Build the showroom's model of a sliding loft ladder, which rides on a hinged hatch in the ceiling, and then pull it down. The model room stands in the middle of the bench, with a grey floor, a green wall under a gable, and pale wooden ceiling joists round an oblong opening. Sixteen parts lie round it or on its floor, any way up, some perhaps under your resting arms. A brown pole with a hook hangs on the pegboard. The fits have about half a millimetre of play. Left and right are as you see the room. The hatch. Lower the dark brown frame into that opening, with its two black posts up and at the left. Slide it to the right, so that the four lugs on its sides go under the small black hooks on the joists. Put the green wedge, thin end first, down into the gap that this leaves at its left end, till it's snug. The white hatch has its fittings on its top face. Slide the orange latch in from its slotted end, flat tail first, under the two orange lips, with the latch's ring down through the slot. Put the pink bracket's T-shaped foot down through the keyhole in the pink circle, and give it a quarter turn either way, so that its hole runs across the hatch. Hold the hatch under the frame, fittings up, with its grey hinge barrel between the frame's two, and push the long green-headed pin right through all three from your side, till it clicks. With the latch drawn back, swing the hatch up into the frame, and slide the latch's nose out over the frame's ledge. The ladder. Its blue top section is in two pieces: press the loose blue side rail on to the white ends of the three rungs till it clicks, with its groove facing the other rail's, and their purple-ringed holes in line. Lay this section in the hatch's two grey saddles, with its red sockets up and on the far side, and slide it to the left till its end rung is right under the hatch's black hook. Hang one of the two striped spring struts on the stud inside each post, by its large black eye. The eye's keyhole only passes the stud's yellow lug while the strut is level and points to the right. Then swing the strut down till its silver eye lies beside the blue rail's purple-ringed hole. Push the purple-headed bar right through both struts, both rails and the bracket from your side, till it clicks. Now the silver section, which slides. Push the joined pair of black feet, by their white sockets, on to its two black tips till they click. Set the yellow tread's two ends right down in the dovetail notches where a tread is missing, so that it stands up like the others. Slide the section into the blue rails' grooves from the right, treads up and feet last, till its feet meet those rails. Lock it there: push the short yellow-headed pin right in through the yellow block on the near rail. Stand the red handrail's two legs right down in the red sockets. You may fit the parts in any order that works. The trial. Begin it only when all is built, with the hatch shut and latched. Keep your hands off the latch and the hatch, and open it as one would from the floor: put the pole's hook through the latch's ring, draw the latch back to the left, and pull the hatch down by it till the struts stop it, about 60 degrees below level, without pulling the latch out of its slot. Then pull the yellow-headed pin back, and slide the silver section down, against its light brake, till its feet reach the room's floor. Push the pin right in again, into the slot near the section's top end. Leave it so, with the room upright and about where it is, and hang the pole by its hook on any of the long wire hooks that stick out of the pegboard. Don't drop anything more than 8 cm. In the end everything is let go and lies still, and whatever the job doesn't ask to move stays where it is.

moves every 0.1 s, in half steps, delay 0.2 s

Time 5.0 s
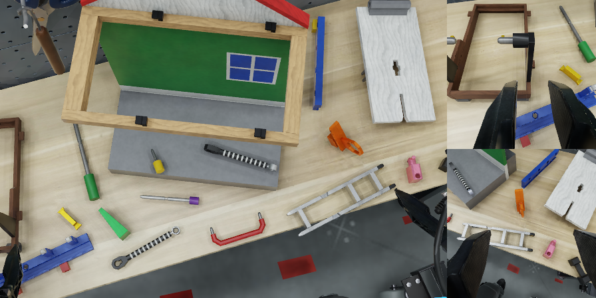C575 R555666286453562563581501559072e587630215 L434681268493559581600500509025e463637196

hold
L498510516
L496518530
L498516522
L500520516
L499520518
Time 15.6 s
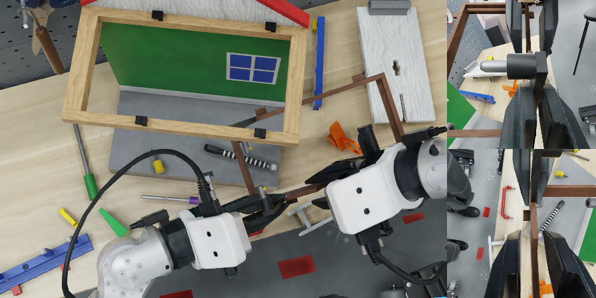C575 R523663280431573499466469589019e590624250 L517663278590518539533531411005e470645216

hold
hold
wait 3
R500500502500500500481
R500500500500500500481
R500500498500500500494
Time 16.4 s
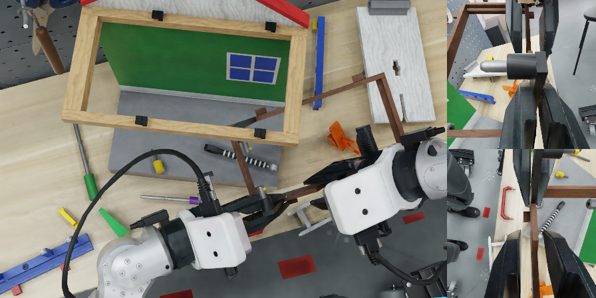C575 R522663280431573500466469589006e590624250 L517663278590518539532531411005e470645216

hold
hold
hold
hold
hold
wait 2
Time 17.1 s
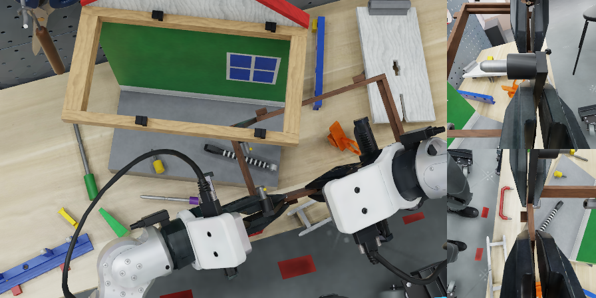C575 R522663280431572500467468589005e590625250 L517664278590518539532531411005e470645216

L500500500502500500514
L500500500500500500510
L500500500500500500506
hold
hold
hold
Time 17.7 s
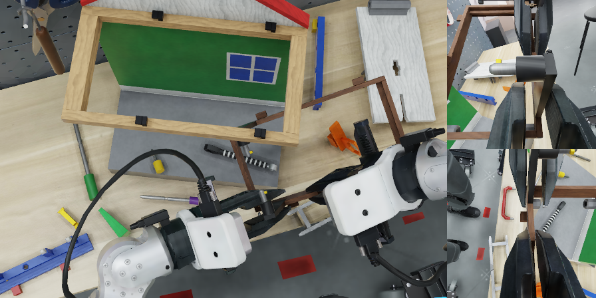C575 R523663279431573499466469589005e590625250 L517663278590517539533532411015e470644216

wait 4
L476496490
L454492480
L439486472
L437482474
L440484491497486495500
L442486508491472494500
R492506490487510501496 L442490516487462493500
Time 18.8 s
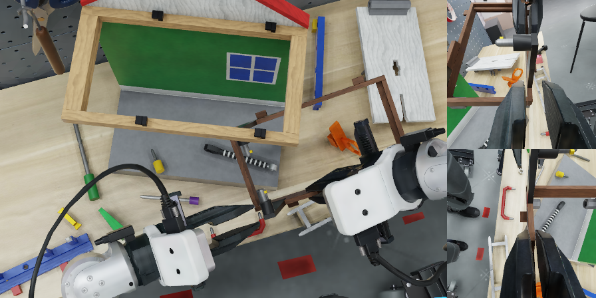C575 R523663279431573499466469589005e589625250 L506662274590517540534530411015e465642211

R485510478474520504496 L440492518485460492500
R483516454462520503496 L436494515485460492508
R486524433456516503496 L433496512485460494508
R492522418454508503496 L434498508484462496511
R492516409455502505496 L437500505484464498507
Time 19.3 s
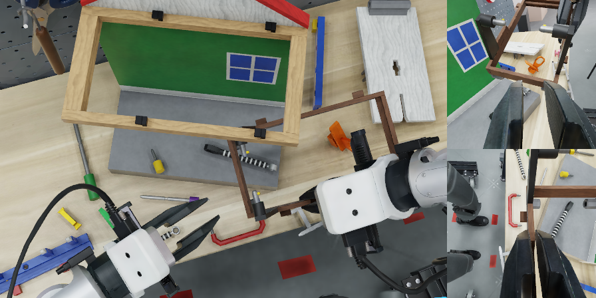C575 R520665274430571495477484596005e589627248 L494661276576518562560516422021e464640204

R494508426467498506496 L450500502488474499500
R491498423470494513496 L451500500488474499506
R490488417471490517496 L447502497487472501506
R487482422475490518496 L452502494487474501500
R483464430479490526496 L447502491487472501507
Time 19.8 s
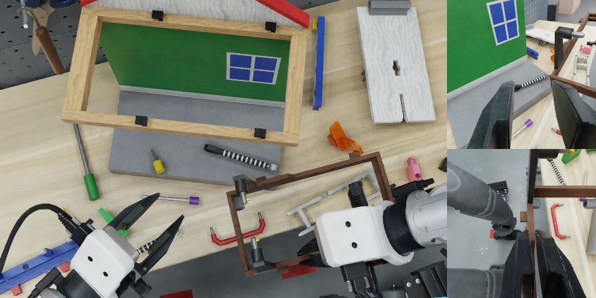C575 R520668259426564478478507597005e590629242 L483662276561524575576506436033e463638197

R480448433481492534496 L439504487485470502507
R482452448486494531496 L451504490487476503500
R480440466492496533496 L450502485484476504506
R476426473496500538496 L443506479483470504506
R481438477496500532496 L453504482486476505500
